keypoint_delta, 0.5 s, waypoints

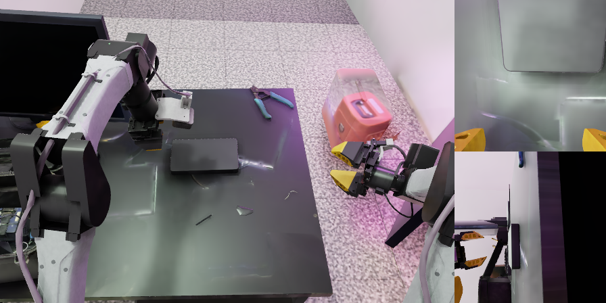R 270 674 475, -81 18 55, 20 98 -3, 89. L -161 591 506, 13 98 16, 1 16 -99, 59. Camera 696, 0 80 60, 100 0 0

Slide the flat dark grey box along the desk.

R500499501498496498501504500 L505583509502495479502512472
